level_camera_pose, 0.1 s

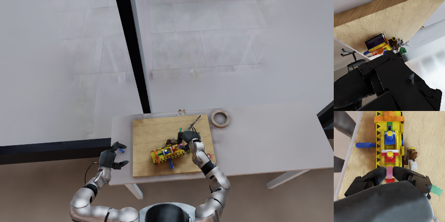R 44 1073 403, -47 87 -16, -32 0 95, 9, tips -10 69 124, -10 86 122, -47 34 57. L -221 1019 343, 87 39 30, -12 -41 90, 54, tips 30 45 122, 32 108 127, 51 33 44. Camera 1173, -2 87 49, 100 2 0
R511768351453587484468500595009t500500500i500500500m500500500 L445755336587539530488459590054t500500500i500500500m500500500

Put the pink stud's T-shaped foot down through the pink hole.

R511769351454587484468501595000 L445755336587539530488459590060
